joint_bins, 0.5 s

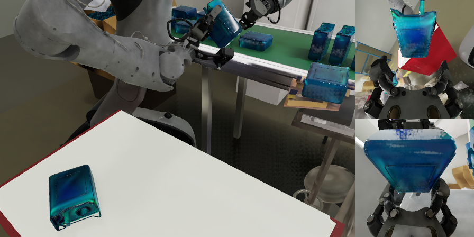R joints -65 -12 18 -121 95 -30 50, 247 -96 235, 32 88 34, -51 47 -72, 102. L joints 162 75 -129 -77 61 2 70, 327 -53 204, -49 -85 -20, -51 47 -72, 120. Camera 437 -924 501, -29 74 -61, 94 33 -5

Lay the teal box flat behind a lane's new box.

128 128 128 128 128 128 128 130 134 137 124 125 121 133 115 255
